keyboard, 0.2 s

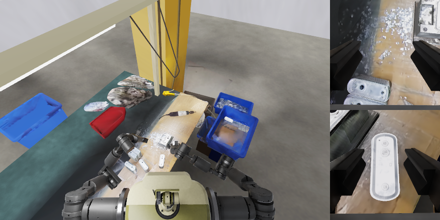R 70 1242 654, -1 76 65, 100 0 1, 49. L -195 1105 642, 20 85 48, 92 0 -39, 61. Camera 1274, -1 77 64, 100 1 0

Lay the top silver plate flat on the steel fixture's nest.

R> a1 f2 s2 L> z2
